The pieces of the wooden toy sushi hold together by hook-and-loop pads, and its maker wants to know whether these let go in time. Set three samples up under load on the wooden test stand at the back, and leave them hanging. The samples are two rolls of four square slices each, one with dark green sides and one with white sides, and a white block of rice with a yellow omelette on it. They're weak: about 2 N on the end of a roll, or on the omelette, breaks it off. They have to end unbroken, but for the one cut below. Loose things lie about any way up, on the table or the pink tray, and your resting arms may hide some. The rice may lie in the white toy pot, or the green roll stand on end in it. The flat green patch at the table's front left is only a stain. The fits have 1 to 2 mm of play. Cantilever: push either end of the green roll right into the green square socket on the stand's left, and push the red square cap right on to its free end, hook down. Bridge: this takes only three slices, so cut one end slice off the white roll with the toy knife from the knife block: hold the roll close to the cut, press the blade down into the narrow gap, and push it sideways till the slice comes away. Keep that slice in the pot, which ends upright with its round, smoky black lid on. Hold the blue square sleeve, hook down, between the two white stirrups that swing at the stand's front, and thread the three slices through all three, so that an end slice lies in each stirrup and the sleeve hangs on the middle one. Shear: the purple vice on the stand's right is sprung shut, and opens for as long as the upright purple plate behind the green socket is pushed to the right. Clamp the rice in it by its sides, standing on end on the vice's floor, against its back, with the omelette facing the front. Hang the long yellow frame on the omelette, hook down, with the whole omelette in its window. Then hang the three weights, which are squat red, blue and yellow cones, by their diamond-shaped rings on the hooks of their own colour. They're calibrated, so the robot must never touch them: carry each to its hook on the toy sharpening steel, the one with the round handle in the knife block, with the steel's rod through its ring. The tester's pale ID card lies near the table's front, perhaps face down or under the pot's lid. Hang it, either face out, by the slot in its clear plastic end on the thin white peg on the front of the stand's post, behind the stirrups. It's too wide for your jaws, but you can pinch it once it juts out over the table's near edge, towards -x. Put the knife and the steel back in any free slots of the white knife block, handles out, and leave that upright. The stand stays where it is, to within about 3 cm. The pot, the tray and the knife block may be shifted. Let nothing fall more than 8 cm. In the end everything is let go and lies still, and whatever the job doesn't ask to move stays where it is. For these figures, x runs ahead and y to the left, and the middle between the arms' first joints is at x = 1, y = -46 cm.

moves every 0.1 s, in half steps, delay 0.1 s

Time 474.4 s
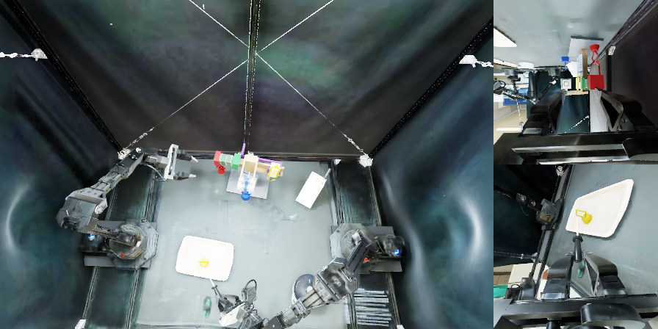C564 R481787256429542557564571528014 L458759371588548498502501600061

R495516516
R498510514
R498510514
R498510514
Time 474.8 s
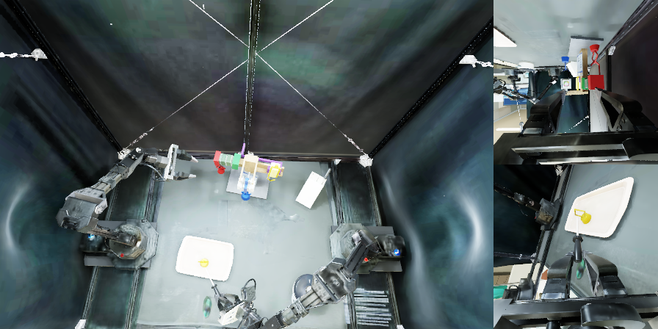C564 R481788257429542557564571528014 L458759371588548498502501600061

R499508511
R499508511
R499508511
R499508511
R499508511
R499506511
R499504508
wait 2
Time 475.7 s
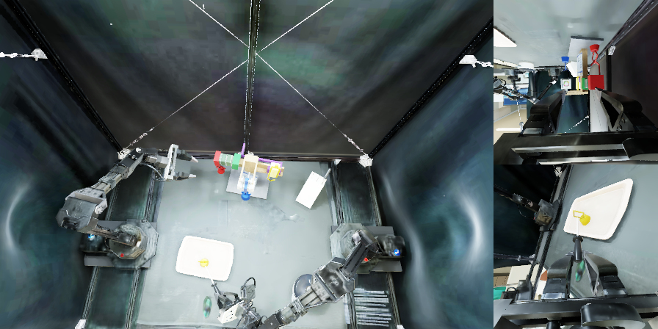C564 R481789258430542558565571528014 L458759371588548498502501600061

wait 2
R496502508
R491506517
R486508528
R483508533
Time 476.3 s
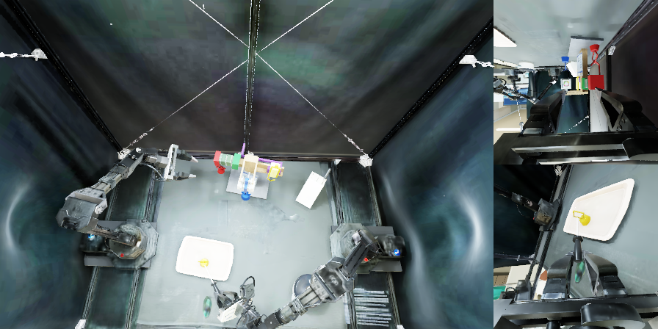C564 R480790259430542557565571528014 L458759371588548498502501600061

R483508531
R483506531
R485506527
R485506527501500502490
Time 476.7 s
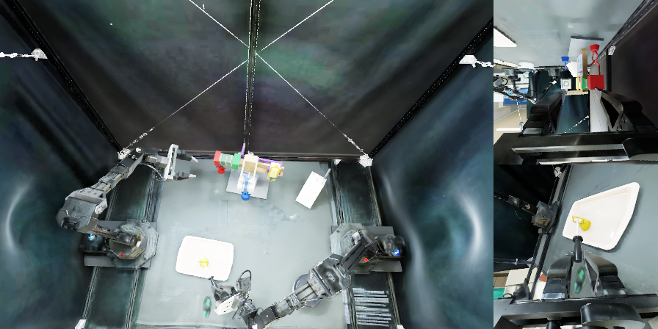C564 R477791265430542558565571528014 L458759371588548498502501600061

R491502517509500506490
R496498508516500508490
R500492500520500510490
R502488496523500513490
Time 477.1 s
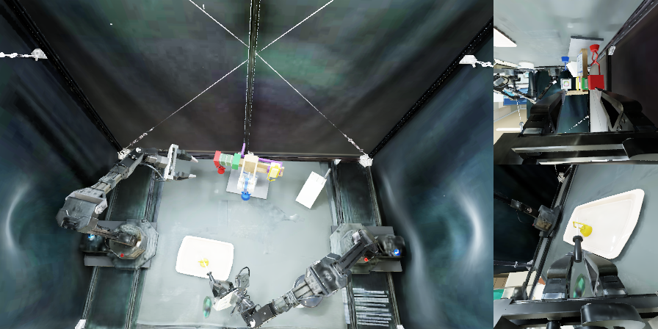C564 R475792269429536560563571532014 L458759371588548498502501600061

R502474493525498516490
R501460489527498515490
R510462500522496509490
R519468511516494501490
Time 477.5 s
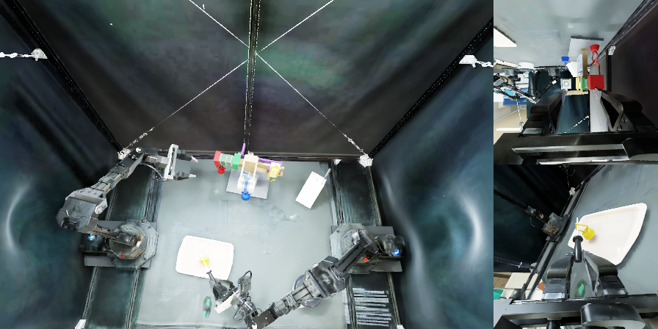C564 R475788269427522564558570542014 L458759371588548498502501600061

R527472519509492496490
R529460525505492496490
R533460530505490496490
R535462539504490495490
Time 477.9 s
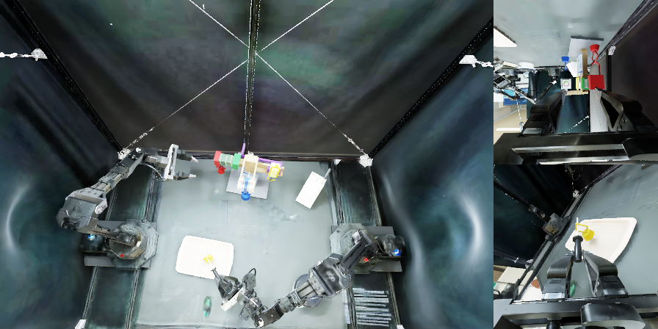C564 R481787272424520562558563551014 L458759371588548498502501600061

R541464550507490492490
R547466555508490491490
R552468558510488490490
R556474560511486489490
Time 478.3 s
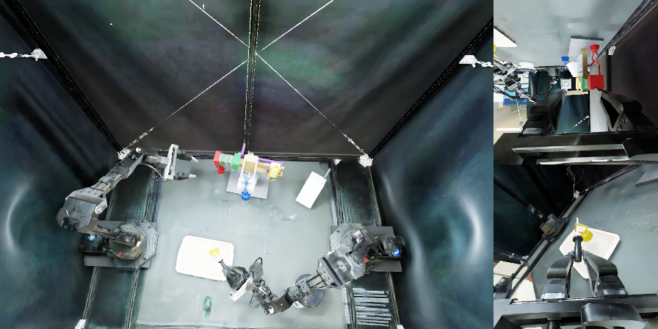C564 R488784281422522558559556558014 L458759371588548498502501600061

R544480547510488493490
R544486547510488493490
R549488551511486489490
R544488547510488490490
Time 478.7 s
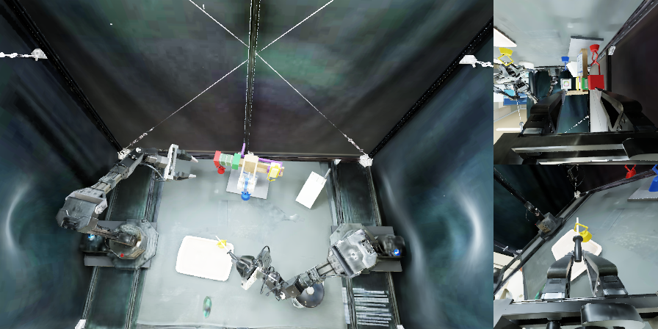C564 R497783289418524552557547567014 L458759371588548498502501600061

R546492550513488490490
R553496553516486488490
R545496546514488489490
R549498551514488489490
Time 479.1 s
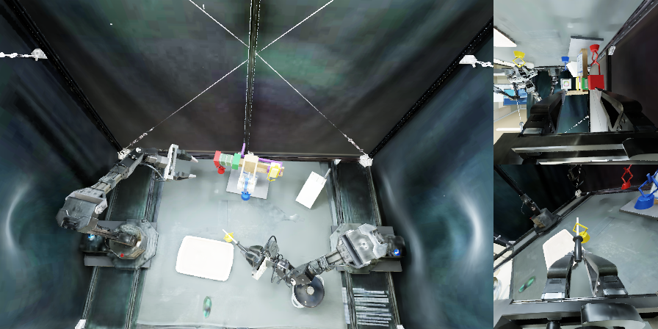C564 R505783298416527547554537576014 L458759371588548498502501600061

R556498553517486487490
R548498546514488489490
R551498547516488488490
R558500549519486485490
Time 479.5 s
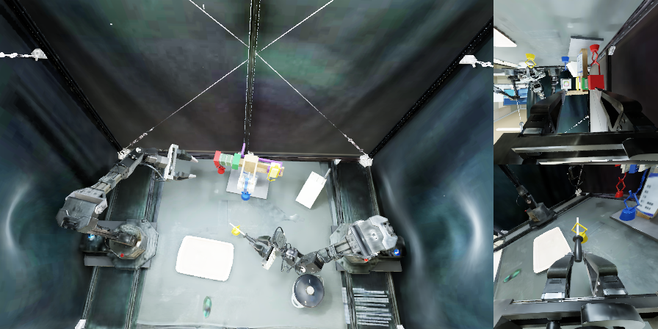C564 R513783306414529543550526583014 L458759371588548498502501600061

R551498547517488489490
R552498548520488490490
R559498551521486489490
R552498545520490490490
